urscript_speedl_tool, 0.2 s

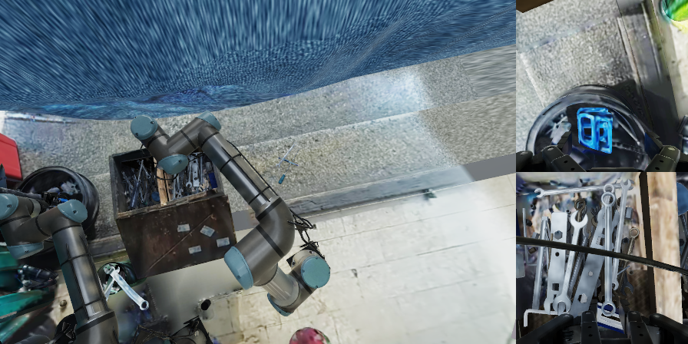R -341 1060 323, 0 100 0, -99 0 -15, 30. L -801 1079 101, -20 98 2, -12 0 -99, 87. Camera 1347, -1 97 24, 100 1 0

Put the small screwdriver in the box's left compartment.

speedl(in_tool([0.003, -0.064, -0.175, 0.00, 0.00, -0.02]), a=5) # right
rq_move(167) # right
speedl(in_tool([0.000, 0.000, 0.000, 0.00, 0.00, 0.00]), a=5) # left
rq_move(0) # left
